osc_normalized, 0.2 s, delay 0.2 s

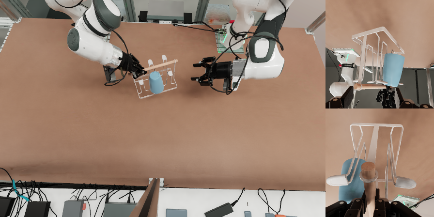R 449 -81 318, -19 55 -81, -94 -34 -2, 16. L 459 161 336, -17 -89 -43, 98 -17 -3, 72. Camera 893 18 1030, -33 0 -94, -3 100 1

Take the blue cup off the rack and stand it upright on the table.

[0.071, -0.118, 0.015, 0.001, -0.008, 0.254, 0.99, 0.073, -0.302, -0.128, -0.184, 0.051, -0.081, -0.91]
